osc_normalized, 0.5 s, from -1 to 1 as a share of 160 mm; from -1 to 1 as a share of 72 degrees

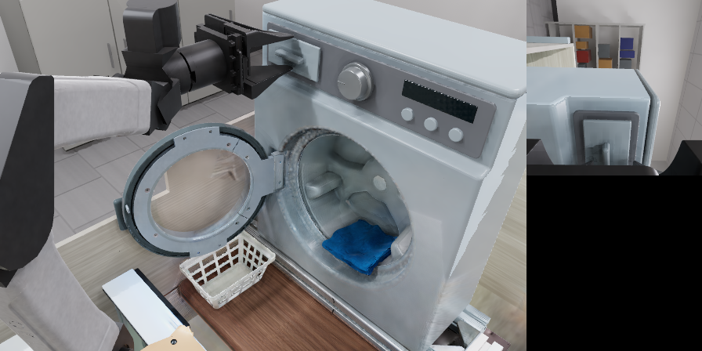R 401 118 433, 100 -2 -1, 1 2 100, 43. Camera -41 -324 688, 54 59 -60, 74 -67 0

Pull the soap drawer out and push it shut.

[0.001, 0.000, 0.000, 0.002, 0.000, 0.001, -0.20]
